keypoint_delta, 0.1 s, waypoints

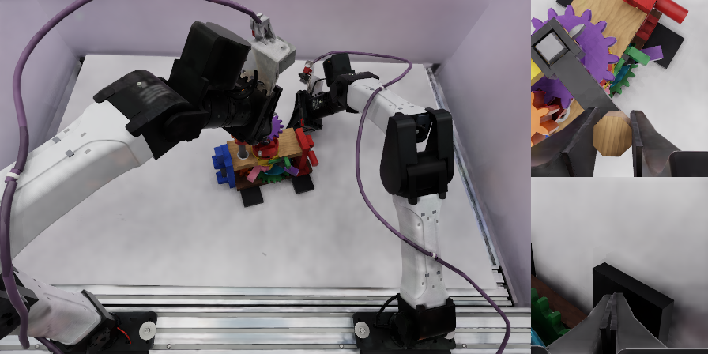R 83 679 490, -73 67 13, 68 69 25, 0. L 12 441 333, 57 62 54, 73 -9 -68, 19. Camera 704, 3 89 46, 100 -3 0

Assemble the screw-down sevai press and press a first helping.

R499504498507509498509508498 L472503519466511525491504498
